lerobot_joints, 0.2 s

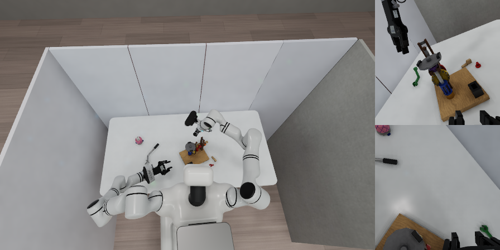R joints 76 90 -126 -67 69 76 -2, 459 -50 203, 28 16 -95, 83 -53 15, 31. L joints 2 -82 -46 -77 -154 41 -19, 268 135 108, 46 -78 -43, -85 -25 -46, 32. Camera -120 43 1356, 48 -3 -88, -4 -100 1
{"right_j1.pos": 75.7, "right_j2.pos": 90.3, "right_j3.pos": -125.7, "right_j4.pos": -67.4, "right_j5.pos": 68.8, "right_j6.pos": 75.6, "right_j7.pos": -2.4, "right_grip.pos": 50, "left_j1.pos": 2.4, "left_j2.pos": -82.4, "left_j3.pos": -45.9, "left_j4.pos": -77.2, "left_j5.pos": -153.9, "left_j6.pos": 40.7, "left_j7.pos": -19.3, "left_grip.pos": 51}

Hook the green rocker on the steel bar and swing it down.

{"right_j1.pos": 70.1, "right_j2.pos": 90.5, "right_j3.pos": -124.2, "right_j4.pos": -69.0, "right_j5.pos": 63.2, "right_j6.pos": 71.0, "right_j7.pos": 3.9, "right_grip.pos": 51, "left_j1.pos": 2.4, "left_j2.pos": -82.4, "left_j3.pos": -45.9, "left_j4.pos": -77.2, "left_j5.pos": -153.9, "left_j6.pos": 40.7, "left_j7.pos": -19.3, "left_grip.pos": 51}
